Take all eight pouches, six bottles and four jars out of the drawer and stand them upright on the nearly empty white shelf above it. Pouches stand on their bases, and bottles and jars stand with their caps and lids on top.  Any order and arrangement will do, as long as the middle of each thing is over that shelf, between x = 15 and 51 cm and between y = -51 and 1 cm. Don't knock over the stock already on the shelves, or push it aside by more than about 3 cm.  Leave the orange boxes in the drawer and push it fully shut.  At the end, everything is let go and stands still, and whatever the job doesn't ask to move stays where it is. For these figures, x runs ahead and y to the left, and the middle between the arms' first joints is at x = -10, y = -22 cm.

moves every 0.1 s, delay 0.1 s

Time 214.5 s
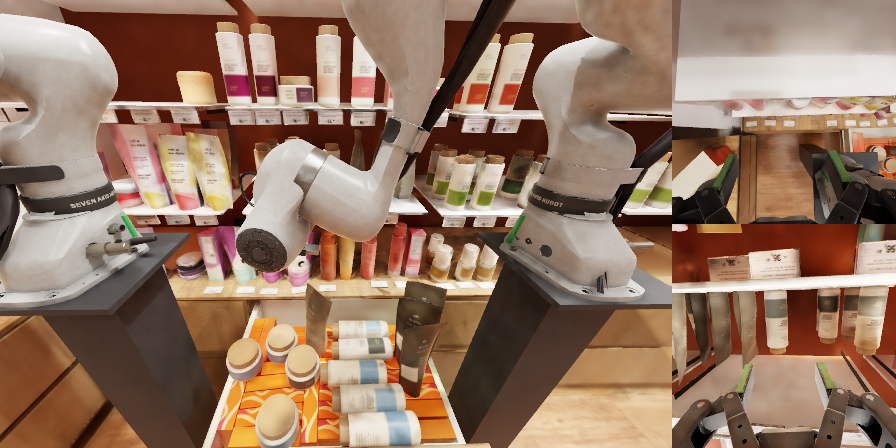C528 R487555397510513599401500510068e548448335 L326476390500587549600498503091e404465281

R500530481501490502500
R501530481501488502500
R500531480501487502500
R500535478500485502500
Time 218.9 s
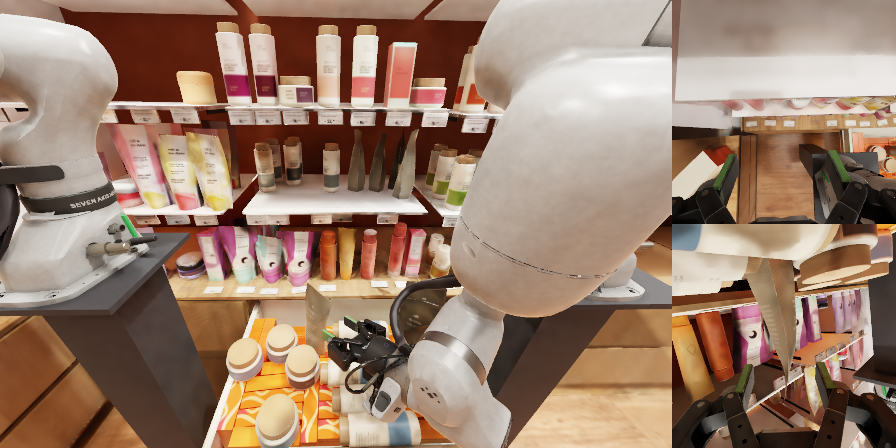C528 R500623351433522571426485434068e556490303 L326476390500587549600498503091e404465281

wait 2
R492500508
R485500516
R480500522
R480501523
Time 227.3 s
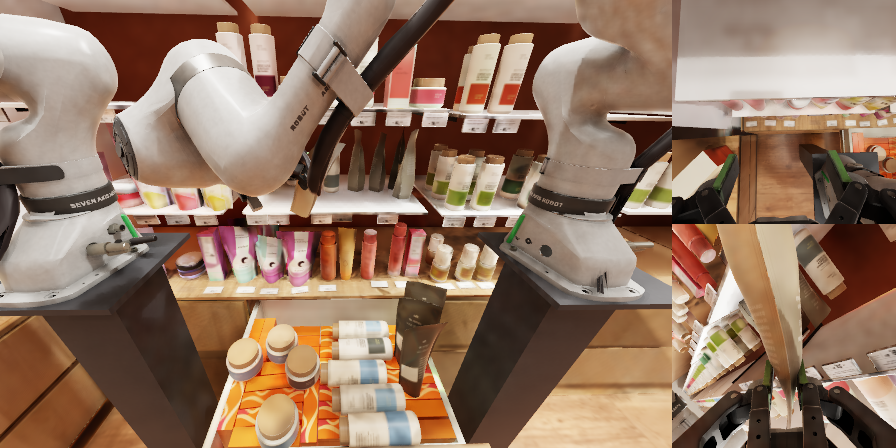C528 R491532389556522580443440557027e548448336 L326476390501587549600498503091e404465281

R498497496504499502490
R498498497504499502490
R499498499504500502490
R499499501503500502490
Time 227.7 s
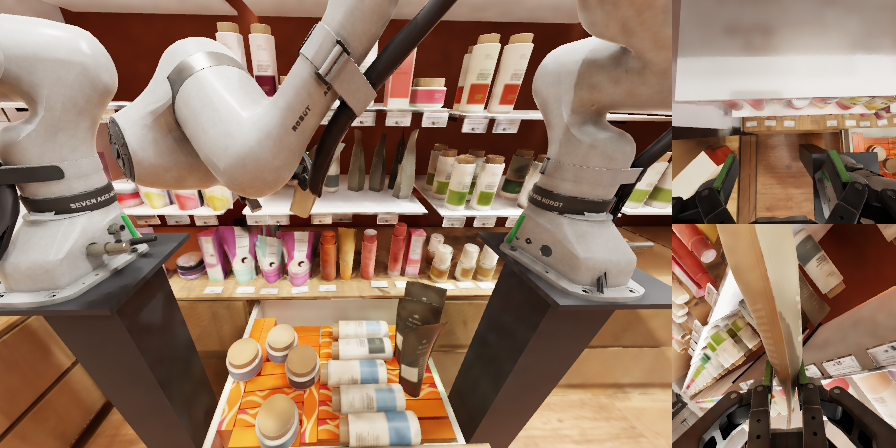C528 R491531387555522581443439555027e548448335 L326476390501587549600498503091e404465281

R499500503
R499502503
R499502502
R498503501
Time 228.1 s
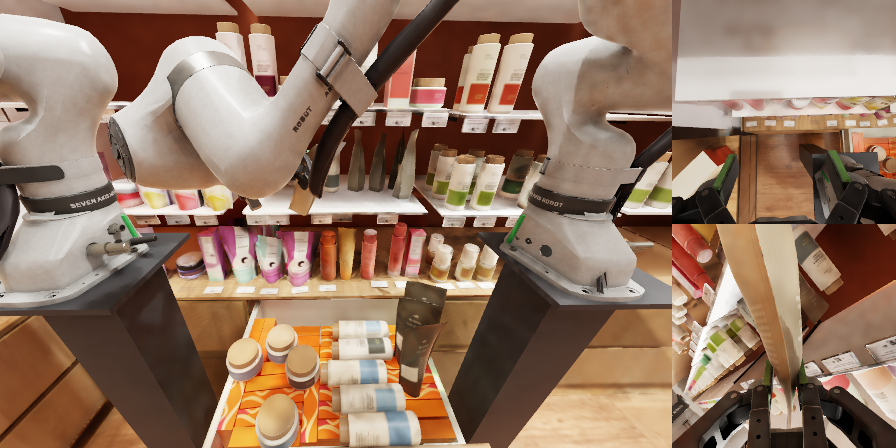C528 R491531388555521581444437554027e549448335 L326476390501587549600498503091e404465281

R498502500
R498502500
R497501500
R497501500
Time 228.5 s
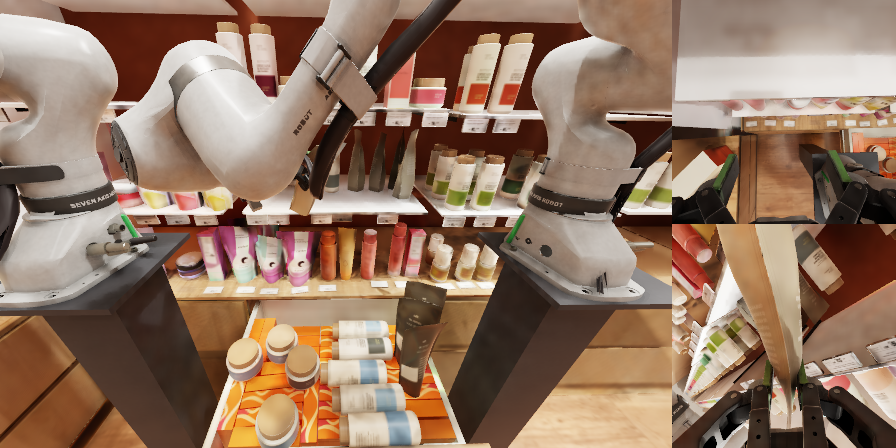C528 R491531388555521581444437554027e548448335 L326476390501587549600498503091e404465281

R497500500
R497500500
R497500500
R497500500
R498500500
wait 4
R509502511
R519504523
R521504525
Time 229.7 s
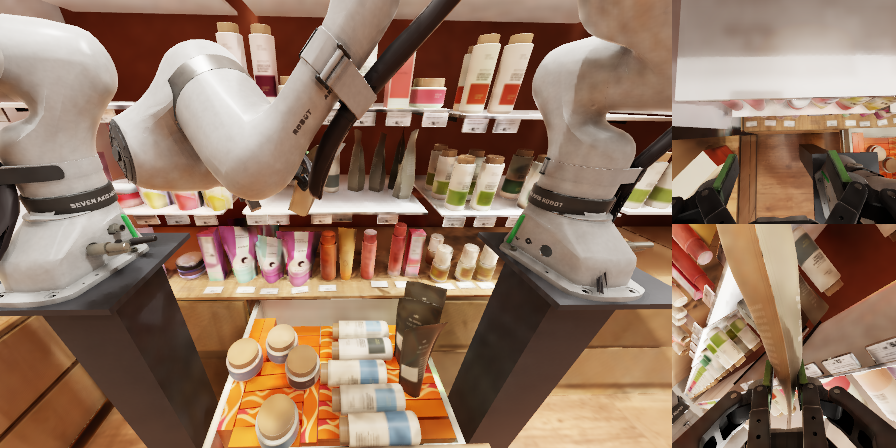C528 R491532389555521581444437554027e548448335 L326476390501587549600498503091e404465281

R530502533
R535497536
R536493533
R540491534
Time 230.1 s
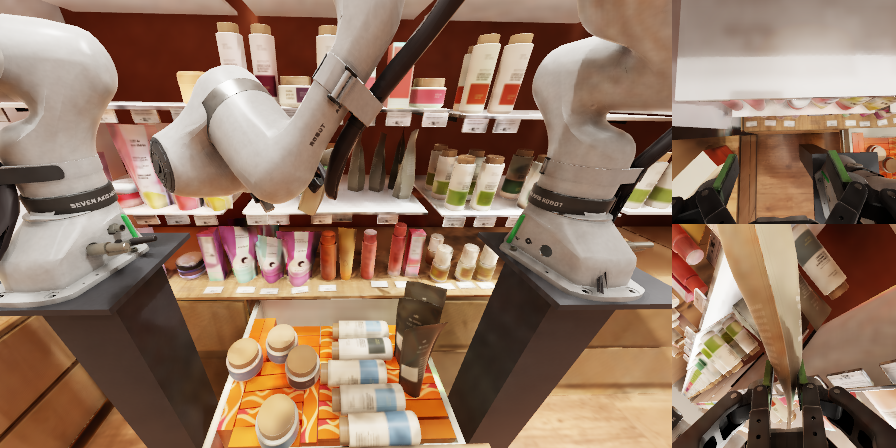C528 R497535398556518581444437553027e549445338 L326476390501587549600498503091e404465281

R542491535
R540491532
R542493533496500496490
R543494534493500492490
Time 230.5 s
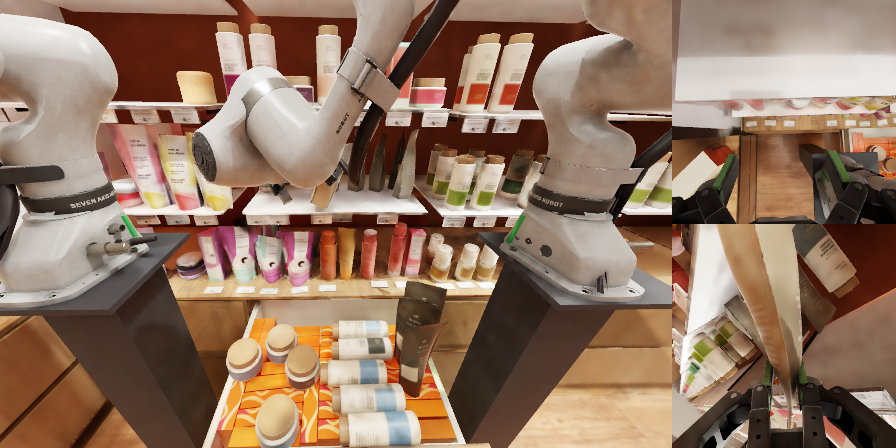C528 R505534408556518581443437553027e552440341 L326476390501587549600498503091e404465281

R536495528493500491490
R536495530490500486490
R537495532488500483490
R531494525489500485490
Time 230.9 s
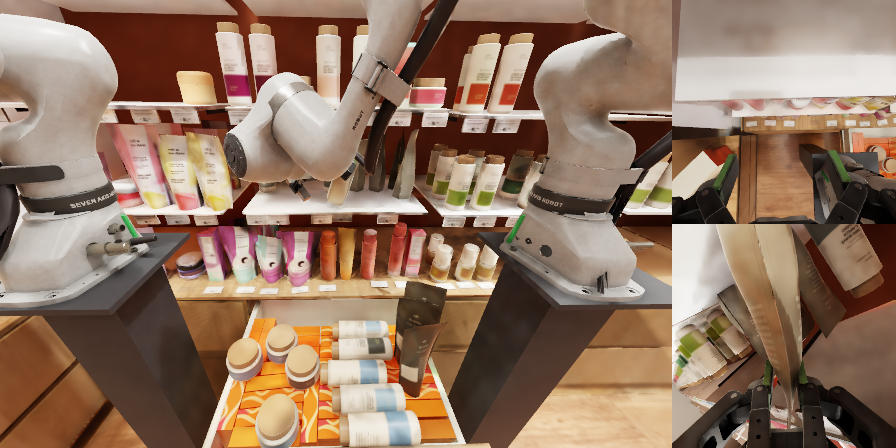C528 R514534417559516579437447558027e553437345 L326476390501587549600498503091e404465281

R533495527489500484490
R535494529488500482490
R530494523489500485490
R533495526488500484490
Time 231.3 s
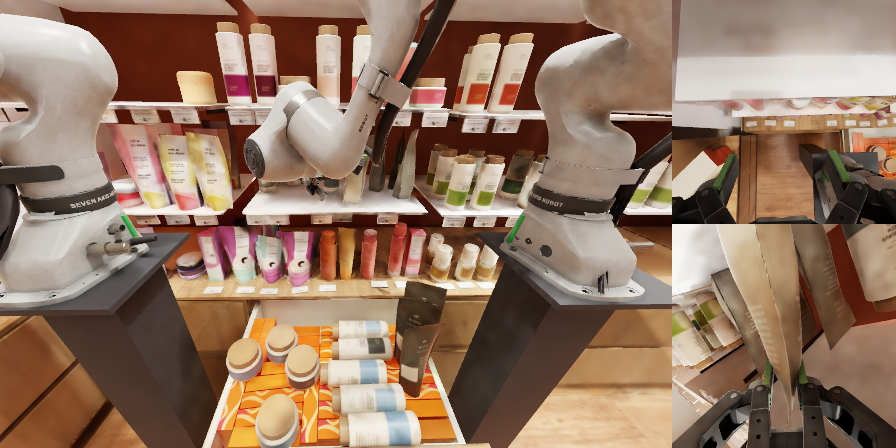C528 R521534425563512577431463562027e553436349 L326476390501587549600498503091e404465281

R535495529487500483490
R530494523489500486490
R532494525491500490490
R531494523493500494490
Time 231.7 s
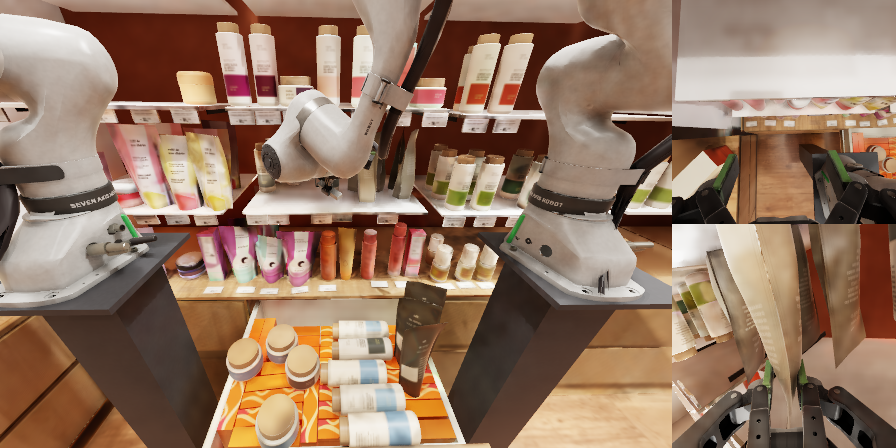C528 R528535433565509575428477565027e553436352 L326476390501587549600498503091e404465281

R531494522493500495490
R530494520494500496490
R527495516493499499490
R523497512492499501490
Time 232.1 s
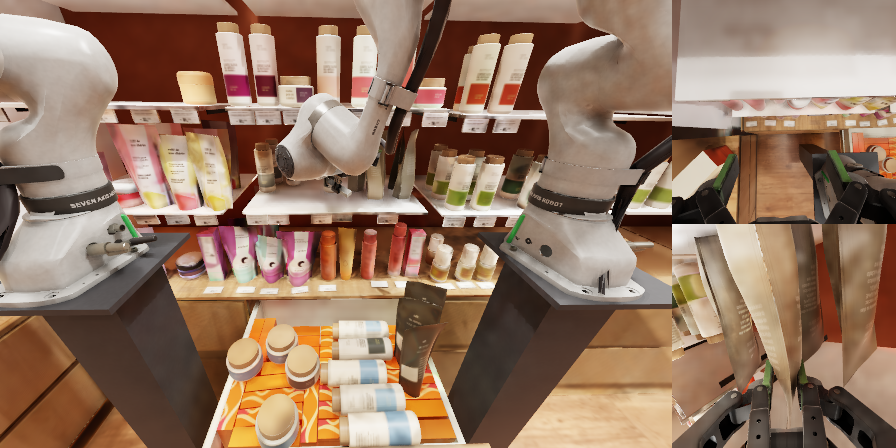C528 R533535440566508575427481566027e554435355 L326476390501587549600498503091e404465281

R520497509491499502490
R519497506491499503490
R518497506491499503490
R518498505492499502490
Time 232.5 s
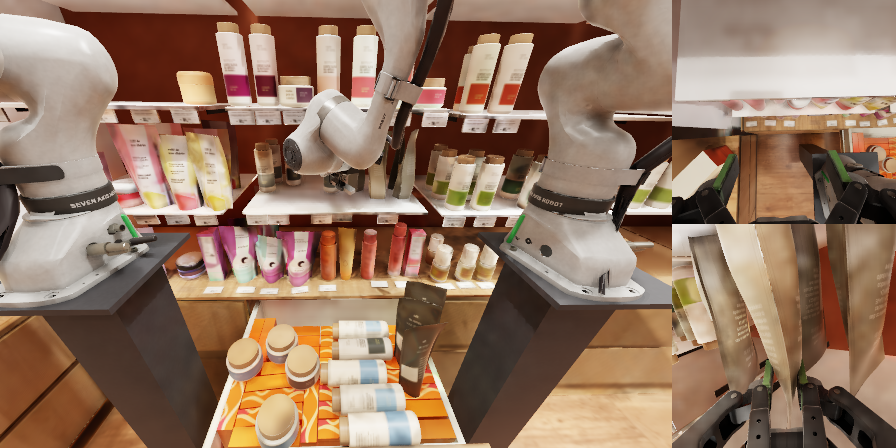C528 R536535443565512575428481567027e556432357 L326476390501587549600498503091e404465281

R518499505492499502490
R518499504492499502490
R516499502493499501490
R514499500494499500490
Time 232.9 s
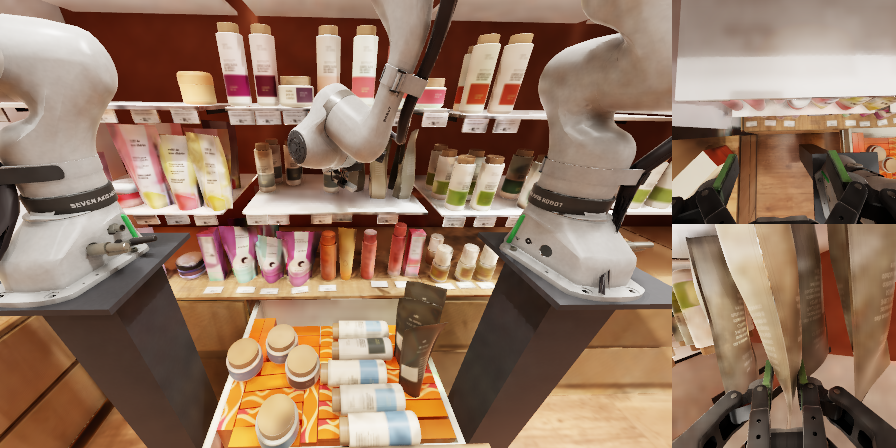C528 R538535445565516574428481567027e558430358 L326476390501587549600498503091e404465281

R513499499495499500490
R512499498495499500490
R511499498495499500490
R511499498495499500490
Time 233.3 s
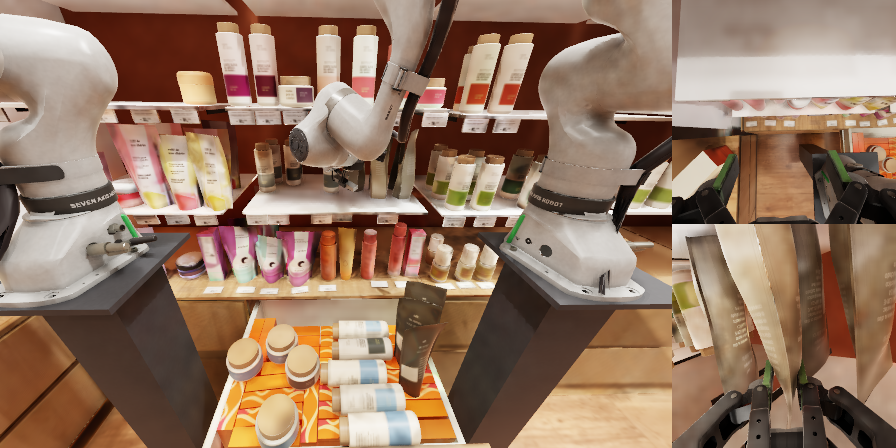C528 R538535445565517574428482567026e559429359 L326476390501587549600498503091e404465281

R511499498495500500490
R509499498496500500490
R505499499
hold
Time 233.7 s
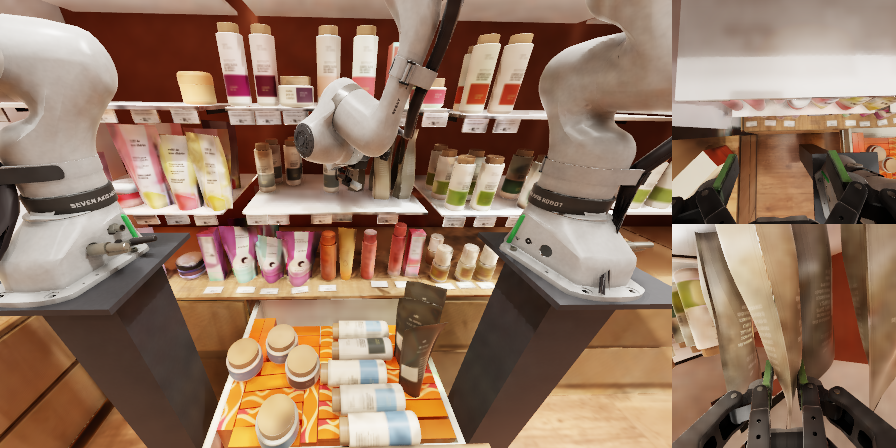C528 R541535445564520574428484567026e561427360 L326476390501587549600498503091e404465281

R498499500
R497499500
R497499501
R497499501
R497499501
R497499501
R497499500
R497499500
R498499500
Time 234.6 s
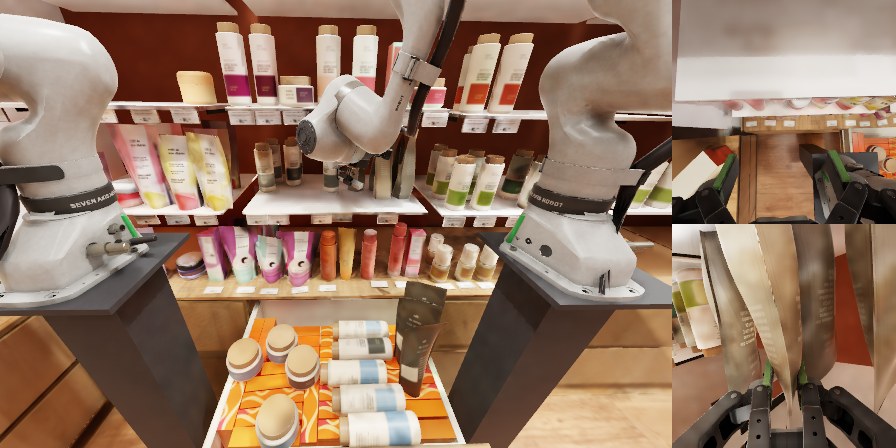C528 R541535444564521574428485567026e562426360 L326476390501587549600498503091e404465281

hold
hold
hold
hold
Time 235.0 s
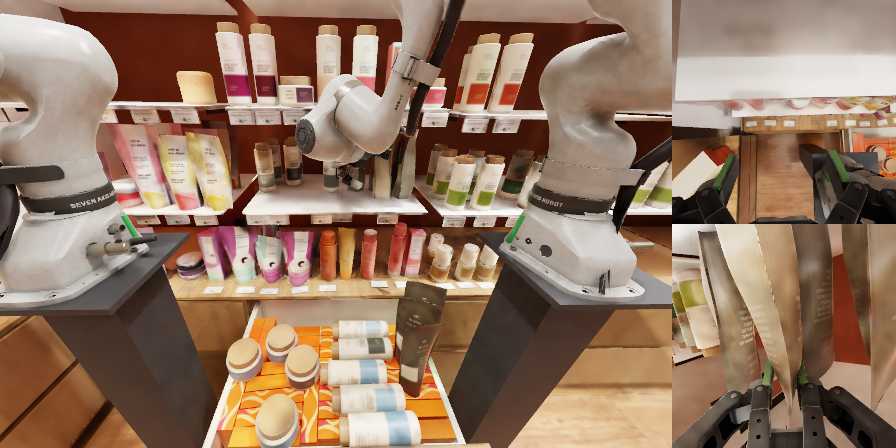C528 R541535444564521574428484567026e562426360 L326476390501587549600498503091e404465281

hold
hold
hold
hold
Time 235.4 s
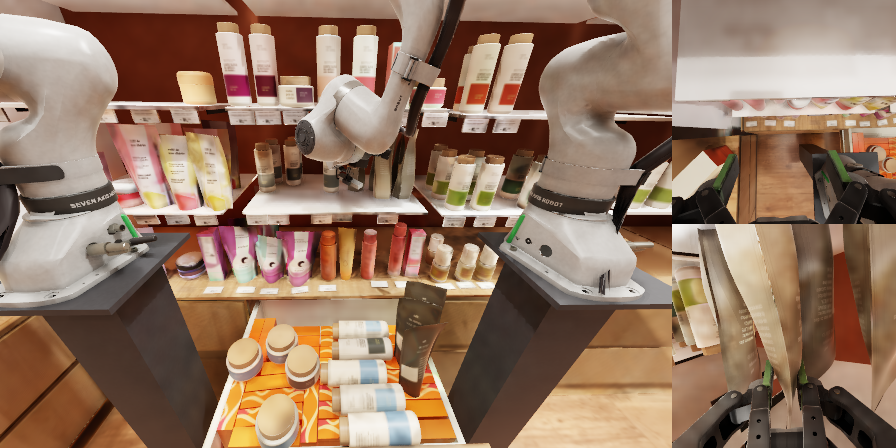C528 R541535444564520574428485567026e562426360 L326476390501587549600498503091e404465281

hold
hold
hold
hold
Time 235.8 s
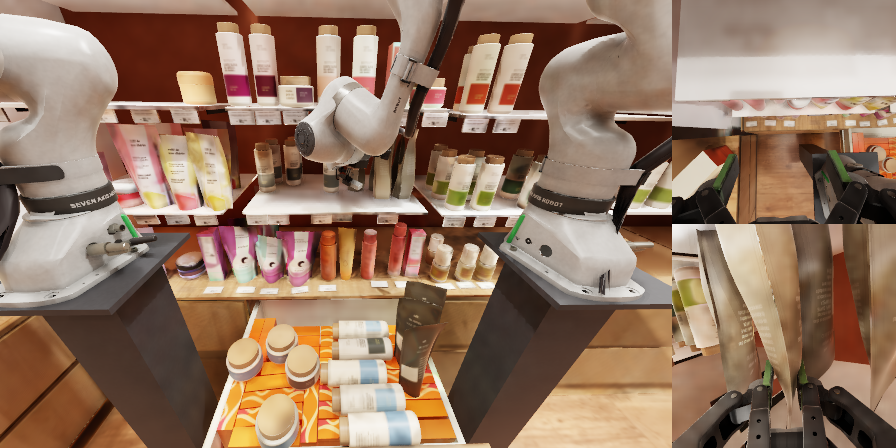C528 R541535445564519574427485567026e561427360 L326476390501587549600498503091e404465281

hold
R500504500
R500508500
R500508500500500500530
R500508500500500500530
R500507500500501501530
R500507499500501501522
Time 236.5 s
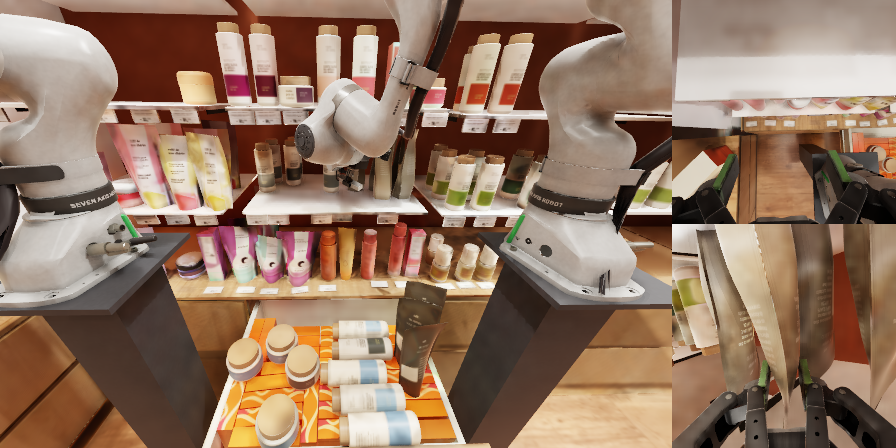C528 R541535445565518574427485567046e561427360 L326476390501587549600498503091e404465281

R500507499499500501510
R501507499
R501507499
R501507499
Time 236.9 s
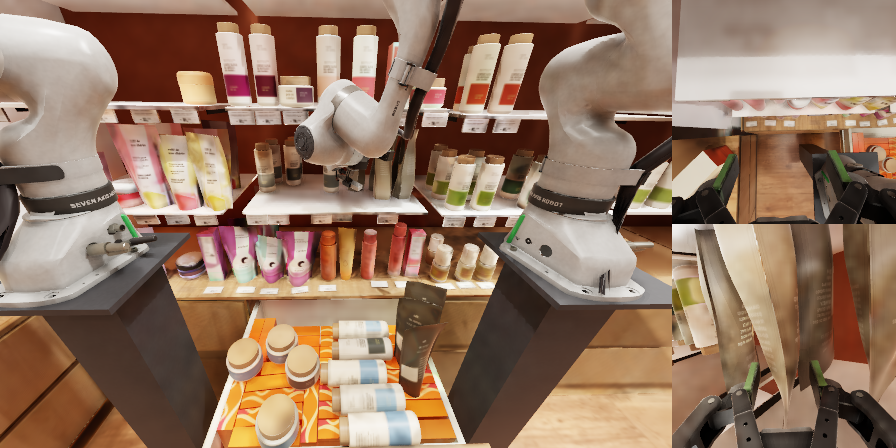C528 R541535445565518574427485567056e560428360 L326476390501587549600498503091e404465281

R500506499
R501505499
R501503499
R502502499
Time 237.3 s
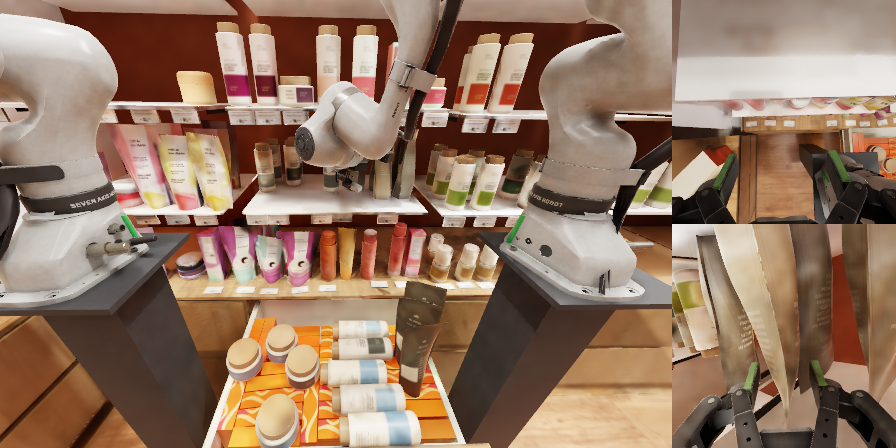C528 R540537445564519575427485567056e560428359 L326476390501587549600498503091e404465281

R493498488
R483494477
R481493475
R475490469
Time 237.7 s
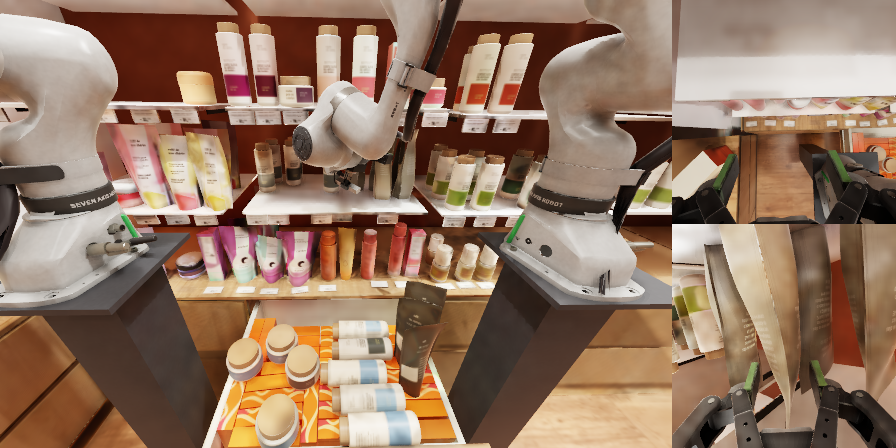C528 R537538441564521574427485567056e560428359 L326476390501587549600498503091e404465281

R472490466
R472491466
R469492465502501497500
R468494464502501497500
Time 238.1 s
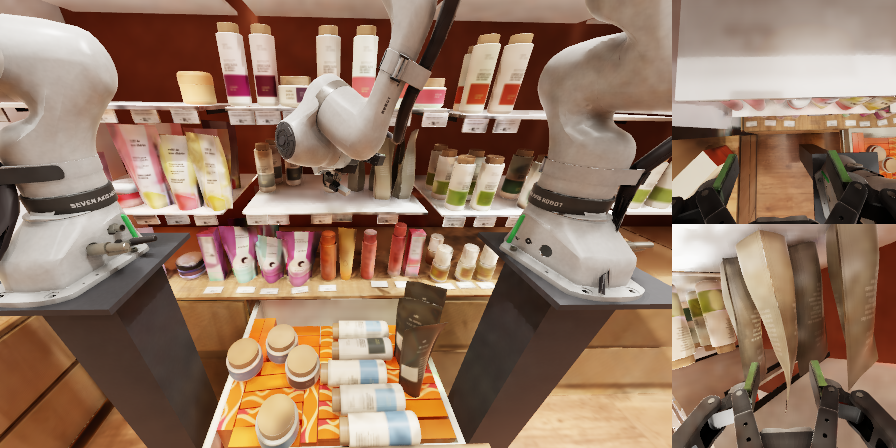C528 R530536431563522574428483567056e559429355 L326476390501587549600498503091e404465281

R467494463501501496500
R475495473501501496500
R474494472501501496500
R473494471500501496500
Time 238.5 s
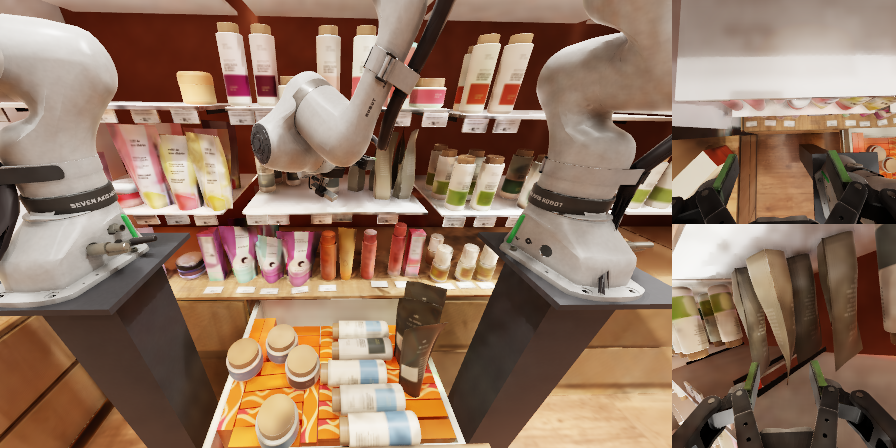C528 R521537422563522575428482567056e556433351 L326476390501587549600498503091e404465281

R469494466500501496500
R475493473500501496500
R475496469500501495512
R476500467500502495512
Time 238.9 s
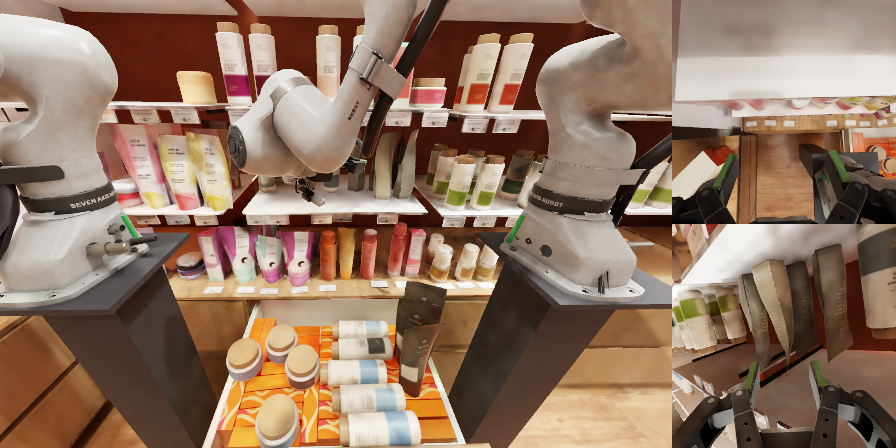C528 R514537414563522574428482567056e553437348 L326476390501587549600498503091e404465281

R477501465500502496512
R483510463499504496500
R491518463499505496500
R497521466499506496500
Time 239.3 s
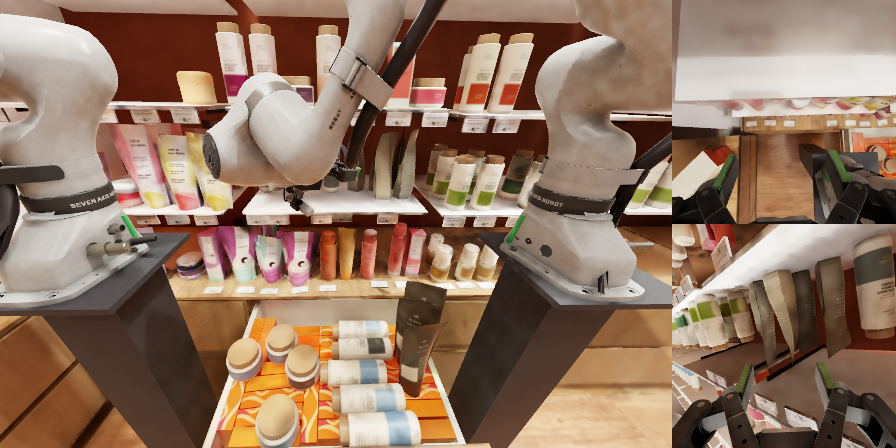C528 R509541403565523572430483569068e549442345 L326476390501587549600498503091e404465281

R504526469500506496500
R509528471500507497500
R512530471500507498500
R509520479501506498500
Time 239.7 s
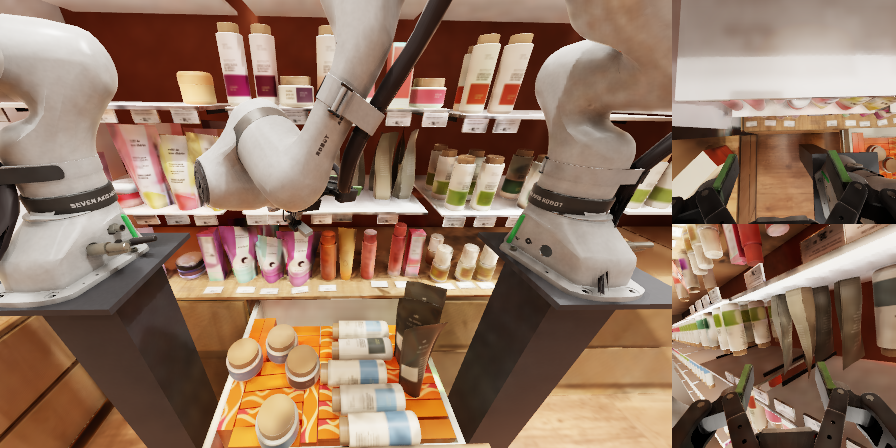C528 R512551395570524567434487574068e546449343 L326476390501587549600498503091e404465281

R508520478501506499500
R509522476501506499500
R511526472500507499500
R508519478501505499500
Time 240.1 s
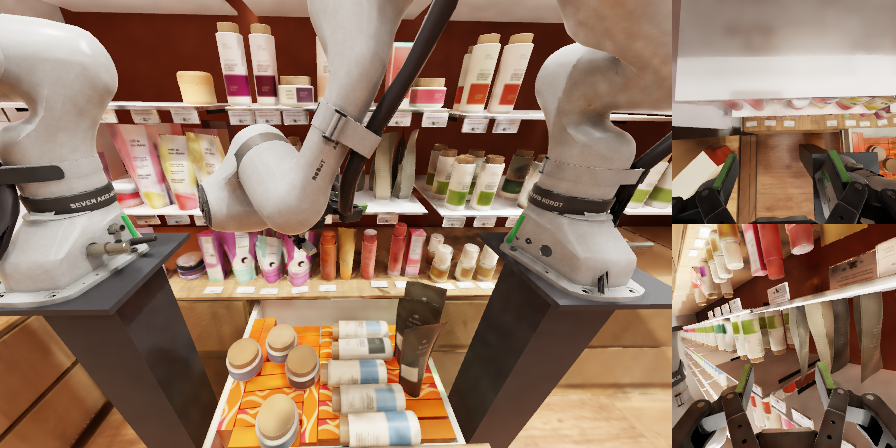C528 R516560388574524563438487577068e543454342 L326476390501587549600498503091e404465281

R508521477501505499500
R508524476500505499500
R509528472500506499500
R506521478500505499500
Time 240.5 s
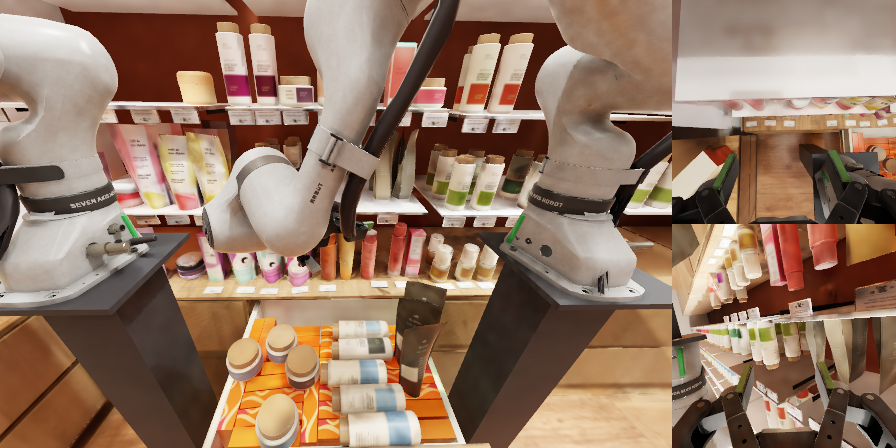C528 R519568381577525559442488581068e541459341 L326476390501587549600498503091e404465281

R506523477500505499500
R506526475500505499500
R507530471500506499500
R504522477500504499500
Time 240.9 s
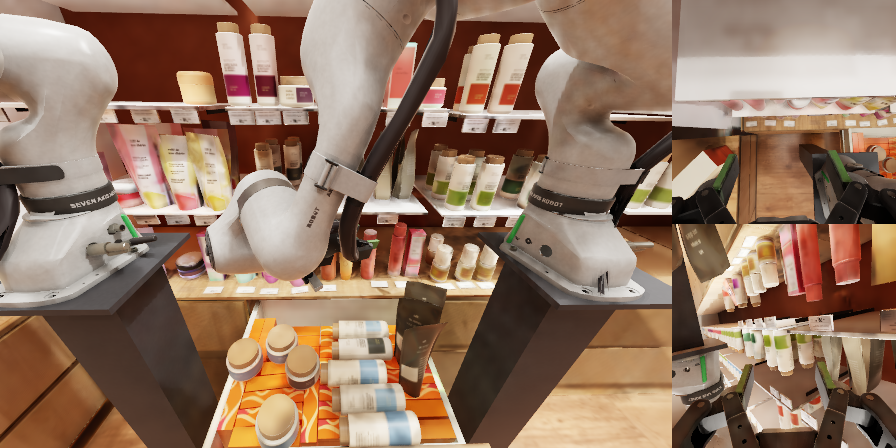C528 R522576375580525554446489584068e540465340 L326476390501587549600498503091e404465281

R504524476500504499500
R504525473500504499500
R505529469500505500500
R503522475500503500500
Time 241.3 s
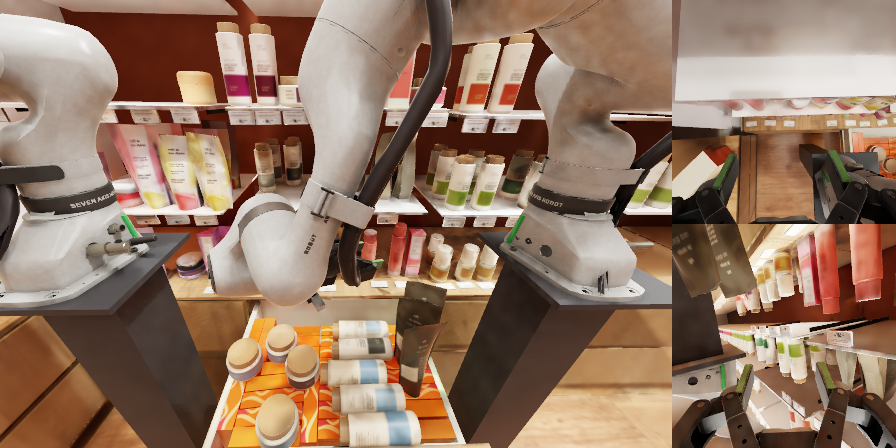C528 R525585367582526551450491586068e538472338 L326476390501587549600498503091e404465281

R501523474501503499500
R501524471500503499500
R500528466500503499500
R500520473
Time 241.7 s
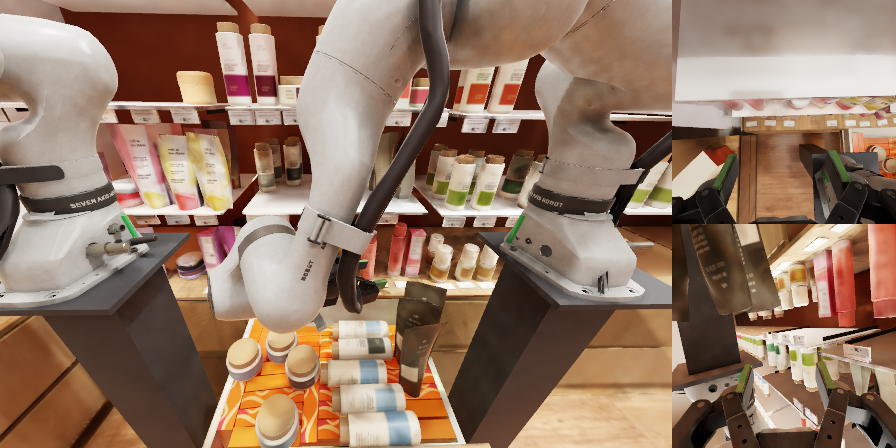C528 R526594359584527547453492588068e537479337 L326476390501587549600498503091e404465281

R500521472501503499500
R501522470501505498500
R501525467500506498500
R505529466499509498500
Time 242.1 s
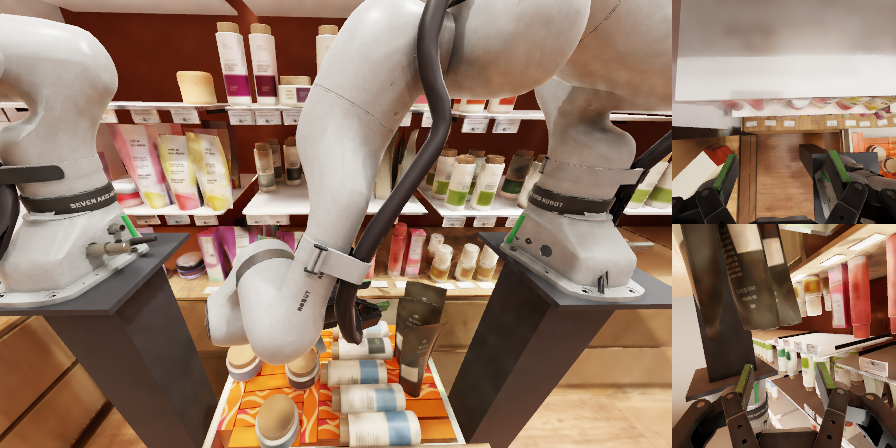C528 R527602351586528543457493590068e537487336 L326476390501587549600498503091e404465281

R508531468499511499500
R509529473498512499500
R506520481499510498500
R504515485498510499500
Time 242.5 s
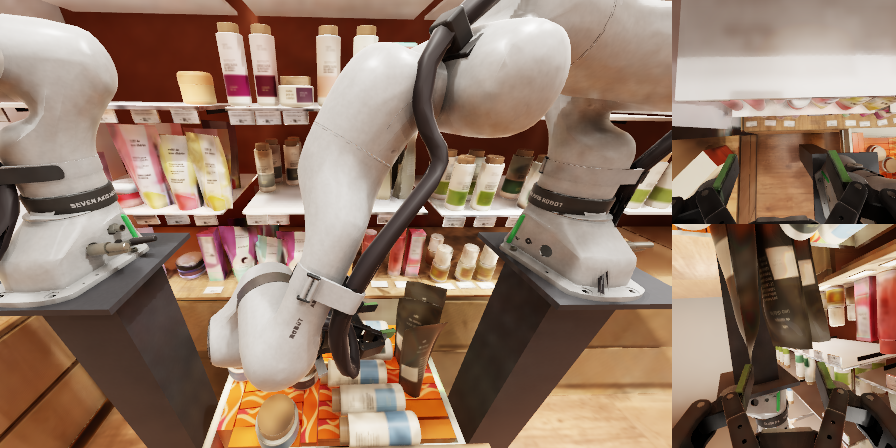C528 R531612343590529534466494594068e537496337 L326476390501587549600498503091e404465281

R503511486498510499500
R504509486498509499500
R503508488498508499500
R503508489499506499500
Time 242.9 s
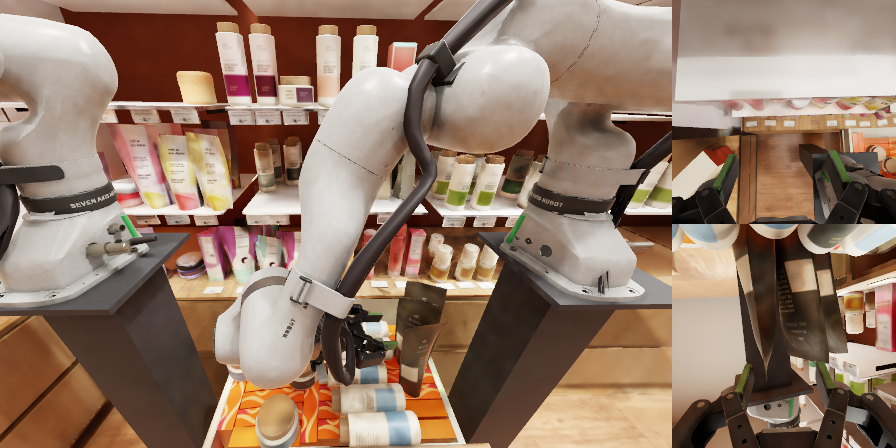C528 R532615340592529525475497597068e537500339 L326476390501587549600498503091e404465281

R502507490499505499500
R502507490499505500500
R502507490499505500500
R502507491499505500500
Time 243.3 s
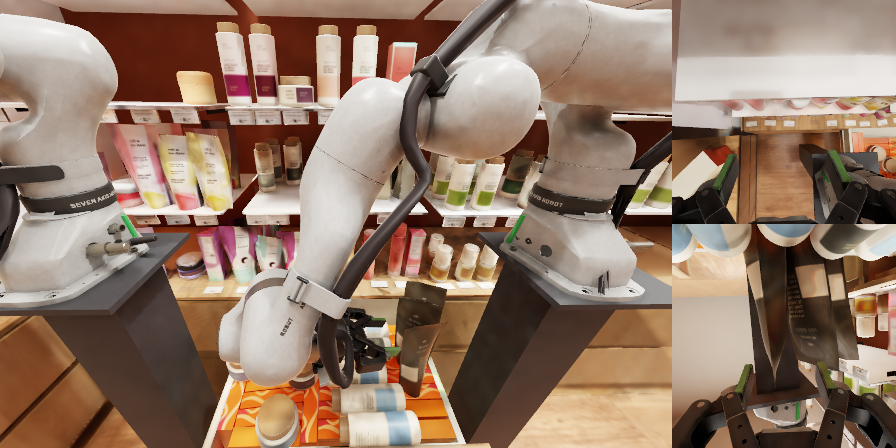C528 R534618338594529520480498598068e537502341 L326476390501587549600498503091e404465281

R500505493499504500500
R499503494
R498502495
R498501495
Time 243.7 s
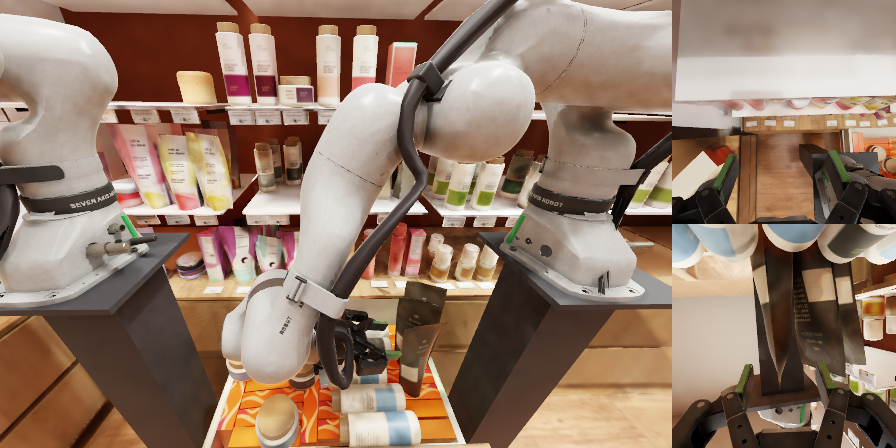C528 R534619337594529518482498598068e537503341 L326476390501587549600498503091e404465281

R498500495
R498500496
R498500497
hold
